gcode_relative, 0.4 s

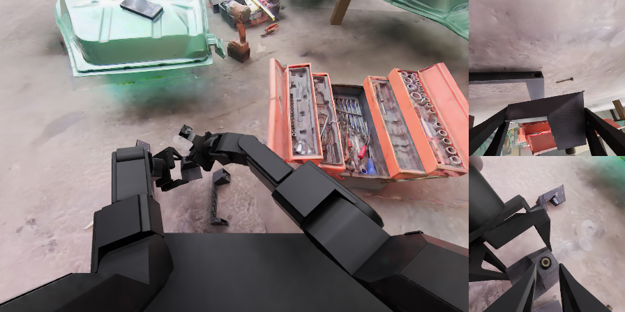R 548 165 188, 25 73 -64, 95 -32 1, 25. L 523 202 121, 30 -55 -78, 95 25 18, 81. Base. Camera 219 27 758, 49 0 -87, 0 -100 0

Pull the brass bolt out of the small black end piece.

T1 G91 G1 X1.1 Y12.5 Z-15.0 A-0.7 B0.1 C0.6 S24.6
T2 G91 G1 X0.0 Y0.0 Z0.0 A0.0 B0.0 C0.0 S60.3
